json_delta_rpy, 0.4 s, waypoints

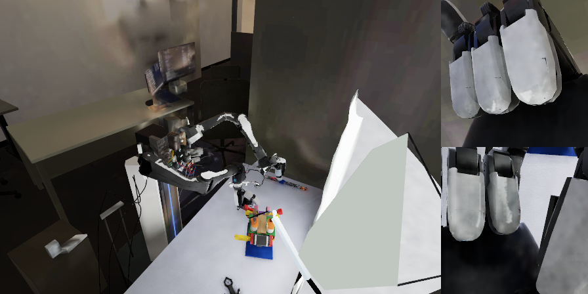R 411 158 81, 90 -39 -19, 24 10 96, 29, tips 33 102 75, 35 47 79, 22 77 10, 38 76 -3, 52 74 -17. L 421 524 48, 65 5 -76, -7 100 0, 41, tips 32 -102 76, 33 -34 78, 21 -71 12, 35 -70 -1, 51 -70 -13. Camera 782 -809 1092, -45 72 -53, 85 53 0

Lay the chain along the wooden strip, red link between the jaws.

{"right": {"position": {"x": -0.2, "y": 0.2, "z": -0.2}, "rotation": {"roll": 0.1, "pitch": -0.1, "yaw": 0.0}, "grip": 0.37, "thumb": {"thumb_x": 0.0, "thumb_y": -0.6, "thumb_z": -0.1}, "index": {"index_x": 0.0, "index_y": 0.6, "index_z": -0.2}, "middle": {"middle_x": 0.1, "middle_y": 0.0, "middle_z": 0.1}, "ring": {"ring_x": 0.0, "ring_y": 0.0, "ring_z": 0.1}}, "left": {"position": {"x": 0.2, "y": -1.0, "z": -32.6}, "rotation": {"roll": -0.1, "pitch": 0.7, "yaw": 0.6}, "grip": 0.41, "thumb": {"thumb_x": 0.0, "thumb_y": -0.1, "thumb_z": 0.0}, "index": {"index_x": 0.0, "index_y": 0.1, "index_z": 0.0}, "ring": {"ring_x": 0.1, "ring_y": 0.0, "ring_z": 0.1}}}
